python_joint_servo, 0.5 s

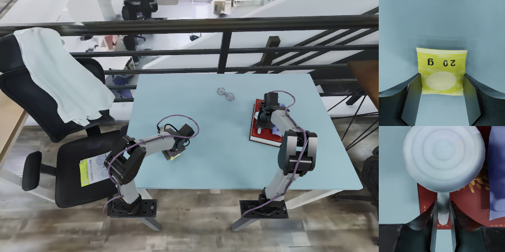R joints -4 103 75 -33 6 10, 407 -339 76, 46 -13 -88, -27 -96 1, 16. L joints -41 100 60 -42 -28 -74, 273 133 26, 40 28 -87, 58 -81 0, 56. Camera -181 30 974, 55 1 -84, 1 -100 -1
right.servo_j([-0.074, 1.805, 1.302, -0.577, 0.105, 0.178])
right.gripper.move(0.016)
left.servo_j([-0.709, 1.749, 1.052, -0.738, -0.495, -1.289])
left.gripper.move(0.056)

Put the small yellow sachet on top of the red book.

right.servo_j([-0.073, 1.792, 1.298, -0.577, 0.107, 0.180])
right.gripper.move(0.000)
left.servo_j([-0.710, 1.749, 1.052, -0.749, -0.495, -1.289])
left.gripper.move(0.015)
